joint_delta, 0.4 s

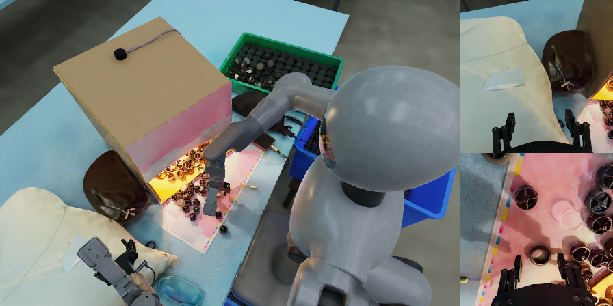R joints 65 23 -92 -88 -8 48 71, 372 -31 31, 0 1 -100, 94 35 0, 51. L joints 5 60 -18 -122 -75 59 10, 463 338 301, 80 -20 -57, -24 -97 0, 70. Camera 143 315 1022, 23 -46 -86, -89 -45 0

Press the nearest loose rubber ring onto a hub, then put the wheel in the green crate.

R511493470515529495466499
